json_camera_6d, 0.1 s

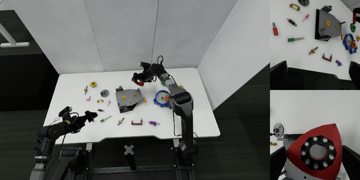R 26 -71 1036, -48 24 84, 87 7 48, 86. L -245 156 772, 42 -5 91, 75 -54 -38, 99. Camera 970, -2 -56 -83
{"right": {"position": [0.026, -0.071, 1.036], "rotation": [-0.054, -0.969, 0.241, 0.873, 0.072, 0.482], "gripper": 0.086}, "left": {"position": [-0.245, 0.156, 0.772], "rotation": [-0.506, -0.842, 0.184, 0.754, -0.536, -0.379], "gripper": 0.099}}

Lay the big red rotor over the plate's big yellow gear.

{"right": {"position": [-0.001, -0.069, 0.968], "rotation": [0.096, -0.945, 0.312, 0.716, 0.283, 0.638], "gripper": 0.045}, "left": {"position": [-0.202, 0.125, 0.773], "rotation": [-0.582, -0.661, 0.475, 0.538, -0.750, -0.385], "gripper": 0.099}}
